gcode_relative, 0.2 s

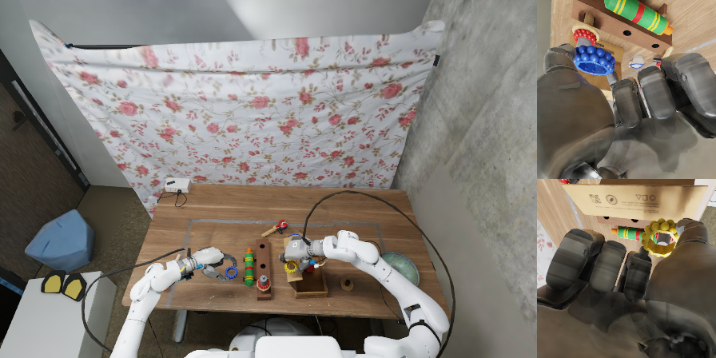R 392 -38 268, 5 -5 -100, -65 -76 0, 46, tips -62 -135 236, -60 -193 236, -29 -144 135, -8 -146 131, 11 -151 124. L 386 214 212, -15 -45 -88, 94 -34 2, 48, tips -72 138 224, -74 199 225, -32 151 125, -12 153 123, 9 160 116. Camera -103 62 1332, 67 0 -75, 0 -100 0

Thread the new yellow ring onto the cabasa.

T1 G91 G1 X1.4 Y16.2 Z-4.7 A0.0 B0.1 C-0.1 S0.0
T2 G91 G1 X0.0 Y0.0 Z0.0 A0.0 B0.0 C0.0 S0.8
